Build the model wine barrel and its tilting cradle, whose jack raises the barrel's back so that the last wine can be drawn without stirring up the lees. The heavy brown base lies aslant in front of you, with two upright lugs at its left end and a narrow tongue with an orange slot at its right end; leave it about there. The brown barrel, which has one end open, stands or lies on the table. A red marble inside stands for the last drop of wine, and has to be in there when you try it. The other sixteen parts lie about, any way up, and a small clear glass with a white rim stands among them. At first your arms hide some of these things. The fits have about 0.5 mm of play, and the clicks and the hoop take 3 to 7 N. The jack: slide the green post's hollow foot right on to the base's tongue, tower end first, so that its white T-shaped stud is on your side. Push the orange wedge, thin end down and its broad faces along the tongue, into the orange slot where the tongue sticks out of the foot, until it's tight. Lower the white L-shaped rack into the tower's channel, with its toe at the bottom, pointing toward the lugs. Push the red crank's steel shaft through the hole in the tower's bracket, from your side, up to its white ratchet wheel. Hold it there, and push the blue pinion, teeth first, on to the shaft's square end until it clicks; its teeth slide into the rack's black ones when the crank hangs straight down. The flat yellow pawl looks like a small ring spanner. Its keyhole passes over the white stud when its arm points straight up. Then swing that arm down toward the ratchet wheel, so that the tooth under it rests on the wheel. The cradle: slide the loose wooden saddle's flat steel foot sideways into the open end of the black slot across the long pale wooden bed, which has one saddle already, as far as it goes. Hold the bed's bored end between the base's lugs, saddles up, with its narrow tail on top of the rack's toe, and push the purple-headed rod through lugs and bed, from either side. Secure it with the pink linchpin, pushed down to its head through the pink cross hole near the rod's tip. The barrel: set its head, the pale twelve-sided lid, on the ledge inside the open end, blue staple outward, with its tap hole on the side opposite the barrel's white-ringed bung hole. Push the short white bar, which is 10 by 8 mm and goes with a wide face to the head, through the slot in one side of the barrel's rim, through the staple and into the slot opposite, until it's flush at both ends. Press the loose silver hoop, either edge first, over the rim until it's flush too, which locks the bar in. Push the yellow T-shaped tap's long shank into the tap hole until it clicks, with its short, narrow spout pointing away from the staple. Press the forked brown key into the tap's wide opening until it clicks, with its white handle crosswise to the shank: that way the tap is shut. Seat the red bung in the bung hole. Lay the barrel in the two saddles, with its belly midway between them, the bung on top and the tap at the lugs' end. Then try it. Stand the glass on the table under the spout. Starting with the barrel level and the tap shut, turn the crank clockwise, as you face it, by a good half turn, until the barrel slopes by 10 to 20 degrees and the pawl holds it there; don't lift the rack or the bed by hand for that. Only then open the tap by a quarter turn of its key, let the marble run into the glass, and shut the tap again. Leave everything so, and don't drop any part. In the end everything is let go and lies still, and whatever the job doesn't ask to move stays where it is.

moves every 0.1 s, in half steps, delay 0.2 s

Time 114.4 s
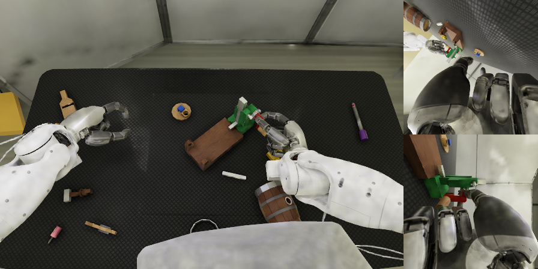C565 R543669340424519562443435449014e616611250 L447672333560579513479500598034e400611228

L330540447482502589500e479446486
L326518451487498583500e481452482
L343498456492498570500e486460481
L379488465495498552500e489470483
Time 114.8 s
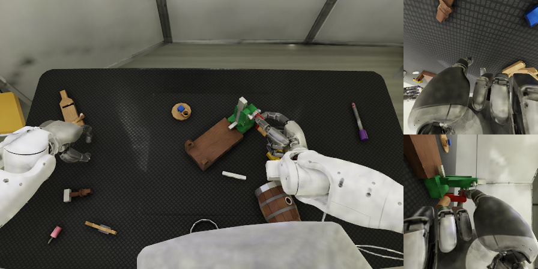C565 R543669340424519562443435449014e616611250 L415684321498600497481502598034e395600226

L428488480497498532500e493484489
L474494494499498512500e498494496
L496498498
L500500500
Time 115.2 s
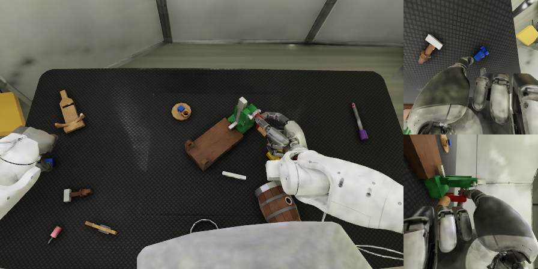C565 R543669340424519562443435449014e616611250 L394683315466594494480500598034e393595223

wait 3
L496510500
L492522499
L492528499
L492528499
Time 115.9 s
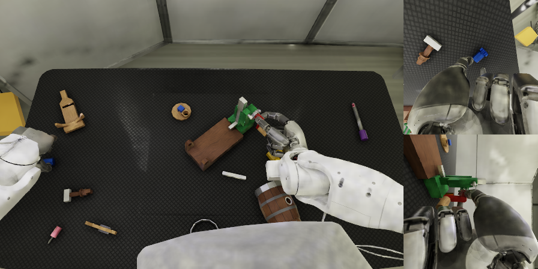C565 R543669340424519562443435449014e616611250 L393684315466594493479499598034e393595224

L494524499
L496520500
L498516500
L500512500
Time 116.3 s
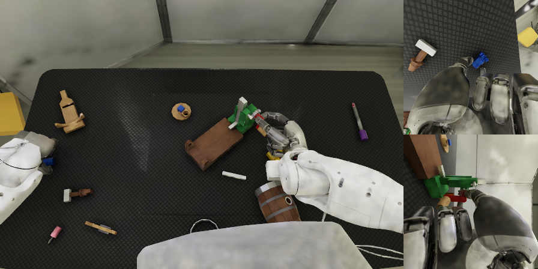C565 R543669340424519562443435449014e616611250 L391689315466594493479499598034e394597225

L502508500498500500489
L504504500498500500489
L504504500500500500488
L504504502500500500494
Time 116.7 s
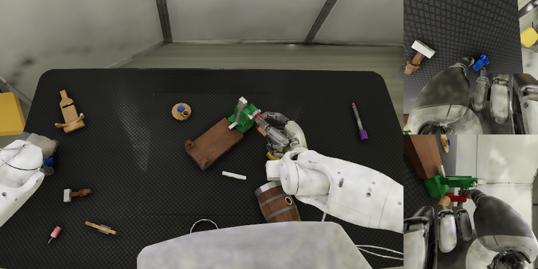C565 R543669340424519562443435449014e616611250 L391691315466594493479500598028e395598226

L502502500500500500480
L502502498500500500483
L502502496500500500483
L500502498500500498483
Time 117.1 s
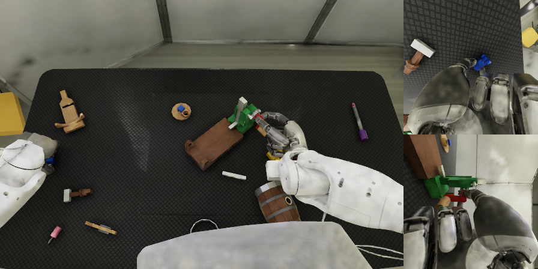C565 R543669340424519562443435449014e616611250 L391692315466594493479500598019e395598227

L500492498
L500482498
L500438500
L500402500
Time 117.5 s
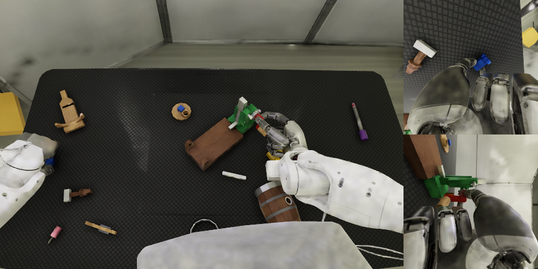C565 R543669340424519562443435449014e616611250 L392691315466594493479500598019e394597225

L496388502
L498390502
L498436502
L498482500
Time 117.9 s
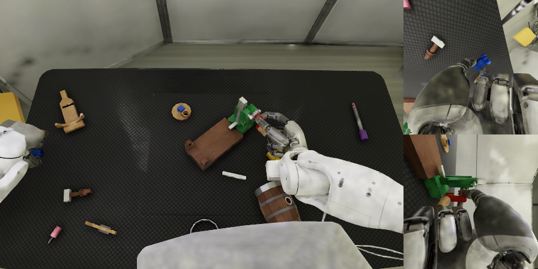C565 R543669340424519562443435449014e616611250 L392671315466594493479500598019e392591220

hold
hold
hold
hold
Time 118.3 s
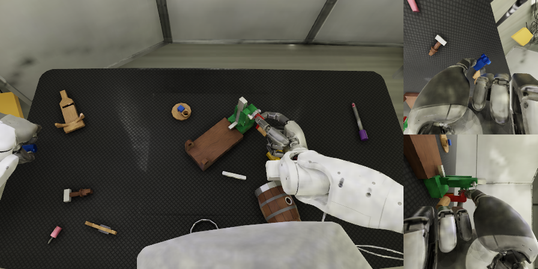C565 R543669340424519562443435449014e616611250 L392666315466594493479500598019e391589218

L502502502e500500502
L508504503500500498490e502502504
L518508506501500492490e501504508
L527512510499498486490e503506512
L537516513500496482490e504508518
L547518516500496480490e506510521
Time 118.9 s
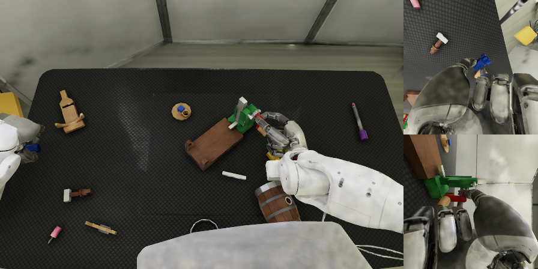C565 R543669340424519562443435449014e616611250 L394667316470595492478501598019e391589219

L553518519500494478490e508512523
L560518521500494474490e510512525
L568520524499492470490e511514529
L574518525499490468490e513514531
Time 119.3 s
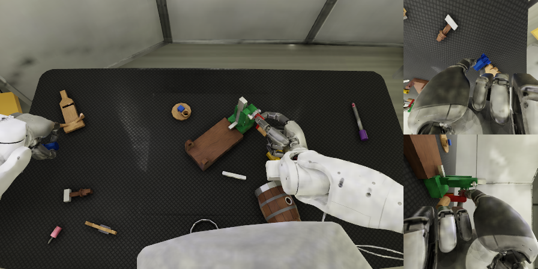C565 R543669340424519562443435449014e616611250 L404671319486599491475505597019e393592224

L578516527499490468490e515514533
L582514529499488466490e517516536
L588512532497486464490e519518536
L590508532495484461490e523518538
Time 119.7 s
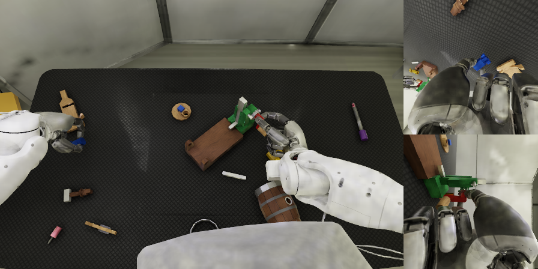C565 R543669340424519562443435449014e616611250 L418674323508599489471512595019e395594229

L593506534495484461490e525516538
L593502536495482461490e527516540
L593500536493480461490e529516539
L591496536491478461490e531516539
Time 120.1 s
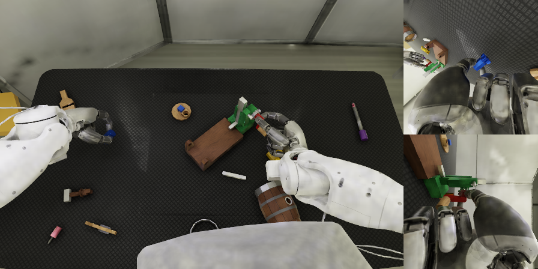C565 R543669340424519562443435449014e616611250 L440676331541591489464527590019e400598238

L589494538491478461490e533514539
L587492538489476463490e537514539
L587492538487476463490e539514538
L585492538487476465490e541514538
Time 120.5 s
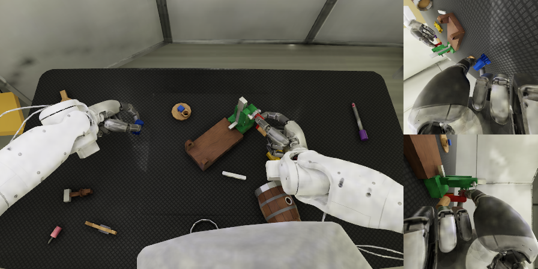C565 R543669340424519562443435449014e616611250 L459675339567574493460544581019e407601247

L583490537485474465490e541512536
L579490535483474466490e543512534
L575490535483474468490e543512532
L571492532483474468490e544510530
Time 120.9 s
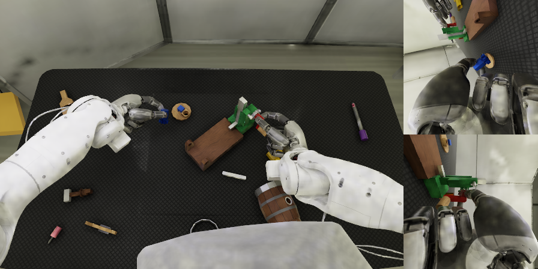C565 R543669340424519562443435449014e616611250 L477673347585552501461563567019e416604254

L570492528481476470490e546508528
L568492528480476472490e546508526
L564494526480476474490e546506524
L562496522478478476490e544506522
